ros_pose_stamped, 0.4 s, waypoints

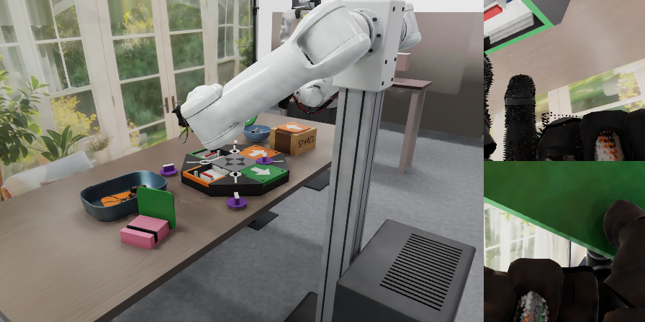R 406 -129 251, -13 86 -50, -64 -46 -61, 2, tips 3 -147 188, 8 -142 176, 0 -131 118, 8 -123 102, 20 -127 101. L 535 53 159, -5 -46 -89, 99 -14 2, 22, tips -27 145 189, -12 163 182, -19 132 96, -3 134 89, 8 132 78. Camera -325 938 550, 56 -73 -38, -79 -61 0
right_pose: {position: {x: 0.4058, y: -0.1294, z: 0.2508}, orientation: {x: -0.822, y: 0.267, z: 0.227, w: 0.448}}
right_gripper: {position: 0.0023}
right_thumb: {thumb_x: 0.0034, thumb_y: -0.1475, thumb_z: 0.1875}
right_index: {index_x: 0.0080, index_y: -0.1425, index_z: 0.1755}
right_middle: {middle_x: 0.0003, middle_y: -0.1313, middle_z: 0.1184}
right_ring: {ring_x: 0.0083, ring_y: -0.1231, ring_z: 0.1023}
right_little: {little_x: 0.0201, little_y: -0.1269, little_z: 0.1008}
left_pose: {position: {x: 0.5354, y: 0.0530, z: 0.1589}, orientation: {x: 0.733, y: 0.637, z: -0.175, w: 0.163}}
left_gripper: {position: 0.0220}
left_thumb: {thumb_x: -0.0272, thumb_y: 0.1448, thumb_z: 0.1889}
left_index: {index_x: -0.0118, index_y: 0.1635, index_z: 0.1817}
left_middle: {middle_x: -0.0185, middle_y: 0.1323, middle_z: 0.0962}
left_ring: {ring_x: -0.0034, ring_y: 0.1338, ring_z: 0.0888}
left_little: {little_x: 0.0085, little_y: 0.1320, little_z: 0.0776}

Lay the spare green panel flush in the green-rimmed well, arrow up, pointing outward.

right_pose: {position: {x: 0.4293, y: -0.0844, z: 0.2517}, orientation: {x: -0.678, y: 0.310, z: 0.352, w: 0.566}}
right_gripper: {position: 0.0000}
right_thumb: {thumb_x: 0.0028, thumb_y: -0.1477, thumb_z: 0.1876}
right_index: {index_x: 0.0079, index_y: -0.1430, index_z: 0.1761}
right_ring: {ring_x: 0.0084, ring_y: -0.1231, ring_z: 0.1024}
right_little: {little_x: 0.0202, little_y: -0.1269, little_z: 0.1009}
left_pose: {position: {x: 0.5182, y: 0.0787, z: 0.1899}, orientation: {x: 0.680, y: 0.582, z: -0.323, w: 0.307}}
left_gripper: {position: 0.0244}
left_thumb: {thumb_x: -0.0264, thumb_y: 0.1455, thumb_z: 0.1886}
left_index: {index_x: -0.0117, index_y: 0.1633, index_z: 0.1816}
left_middle: {middle_x: -0.0186, middle_y: 0.1323, middle_z: 0.0961}
